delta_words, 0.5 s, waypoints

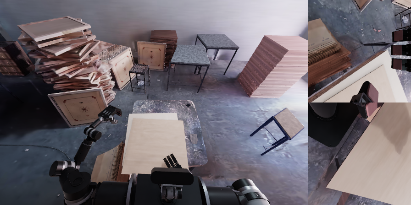R 181 1238 264, -80 58 18, 34 19 92, 117, tips -36 85 167, 67 209 226, 63 236 201, 63 256 169. L -372 1068 735, 92 39 5, 22 -41 -88, 80, tips -28 -96 160, -7 -179 186, -13 -203 163, -13 -221 132. Camera 1344, 1 74 67, 100 -1 0

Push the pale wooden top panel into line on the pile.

R left 6 down 17 away 21 tipaway 0t498499500i500500500m500500500r500500500 L right 0 tipaway 0 close 1t500500500i500500500m500500500
